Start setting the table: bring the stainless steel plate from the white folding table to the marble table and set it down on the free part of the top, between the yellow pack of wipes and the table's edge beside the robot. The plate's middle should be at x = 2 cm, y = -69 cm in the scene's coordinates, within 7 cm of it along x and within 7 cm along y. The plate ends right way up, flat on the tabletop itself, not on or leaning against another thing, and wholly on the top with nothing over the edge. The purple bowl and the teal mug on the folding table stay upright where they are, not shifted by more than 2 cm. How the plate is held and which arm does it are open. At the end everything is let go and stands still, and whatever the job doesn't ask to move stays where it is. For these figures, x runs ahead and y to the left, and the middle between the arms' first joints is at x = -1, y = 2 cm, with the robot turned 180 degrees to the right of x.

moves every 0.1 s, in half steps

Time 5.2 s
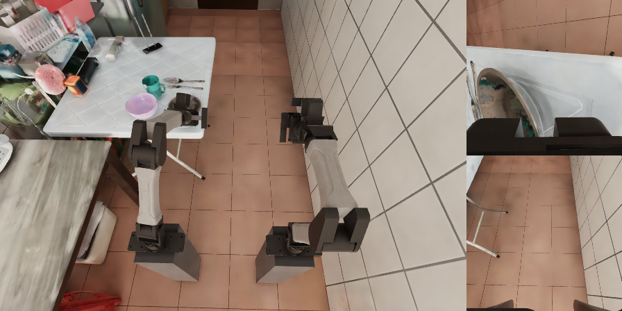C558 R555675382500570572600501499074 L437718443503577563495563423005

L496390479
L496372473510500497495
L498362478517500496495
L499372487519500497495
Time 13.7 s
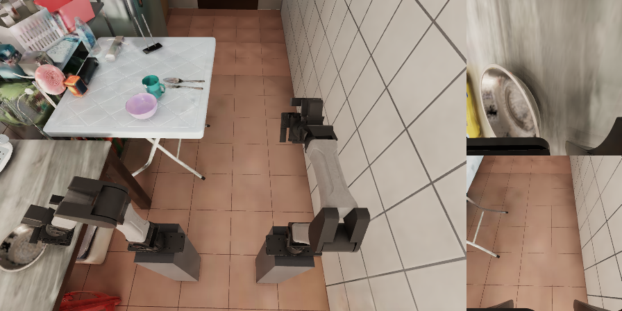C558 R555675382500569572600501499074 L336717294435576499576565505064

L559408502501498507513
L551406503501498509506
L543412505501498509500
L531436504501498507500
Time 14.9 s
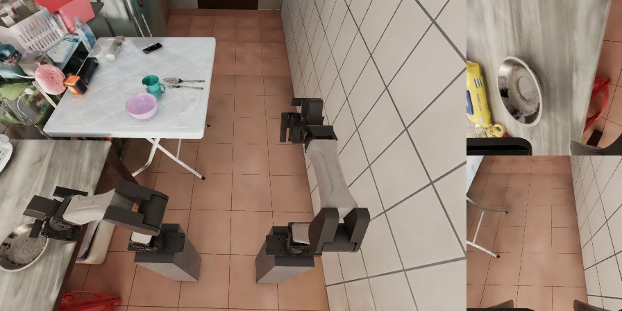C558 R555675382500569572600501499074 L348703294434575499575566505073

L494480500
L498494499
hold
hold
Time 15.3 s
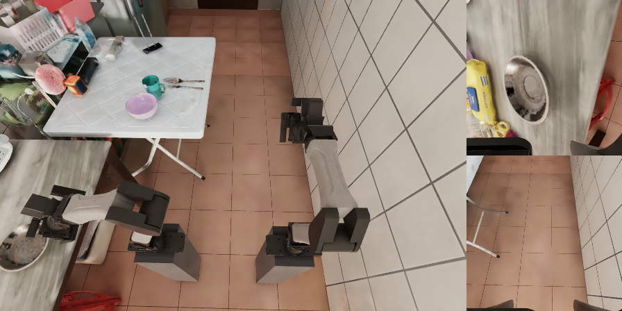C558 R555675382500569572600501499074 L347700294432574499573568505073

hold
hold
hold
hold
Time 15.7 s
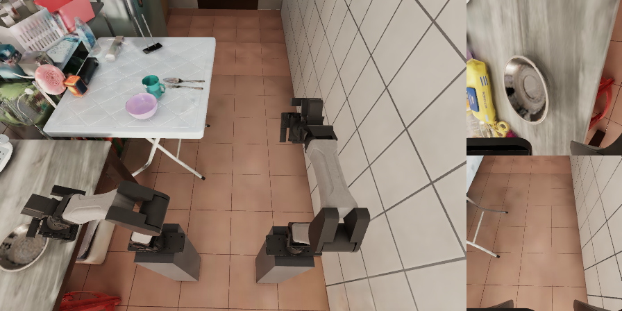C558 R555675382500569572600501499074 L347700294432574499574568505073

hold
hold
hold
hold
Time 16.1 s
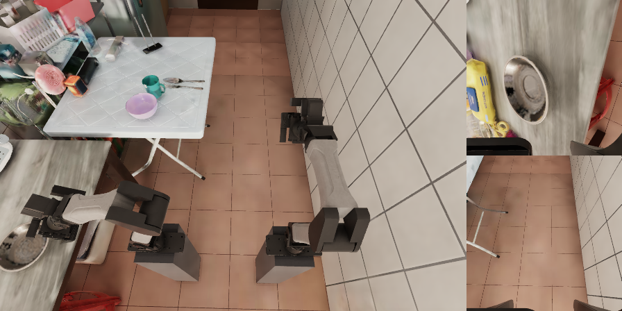C558 R555675382500569572600501499074 L347700294432574499574568505073

hold
hold
hold
hold
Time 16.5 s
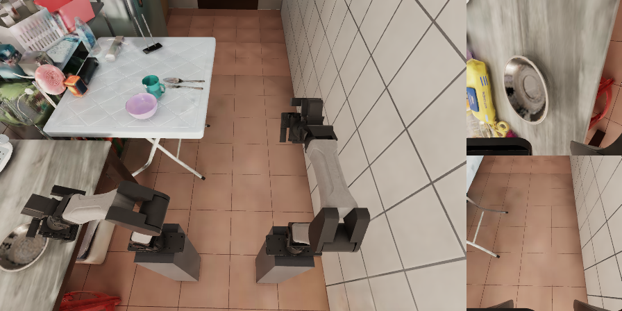C558 R555675382500569572600501499074 L347700294432574499574568505073

done
